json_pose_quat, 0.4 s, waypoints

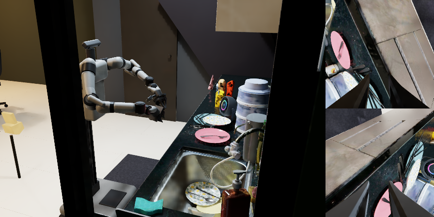R 565 -51 118, 23 67 -71, 23 67 71, 27. L 503 163 117, 54 -39 -74, -61 43 -67, 28. Base. Camera 1144 -1688 827, -31 89 -34, 94 33 0
{"right": {"position": [0.565, -0.051, 0.118], "rotation": [0.064, 0.156, 0.910, 0.379], "gripper": 0.027}, "left": {"position": [0.503, 0.163, 0.117], "rotation": [0.162, -0.430, 0.829, -0.321], "gripper": 0.028}, "base": [0.000, 0.000, 0.000]}

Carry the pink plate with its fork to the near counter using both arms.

{"right": {"rotation": [0.067, 0.160, 0.908, 0.381], "gripper": 0.028}, "left": {"position": [0.504, 0.163, 0.117], "rotation": [0.161, -0.432, 0.826, -0.324]}, "base": [0.020, -0.004, 0.000]}
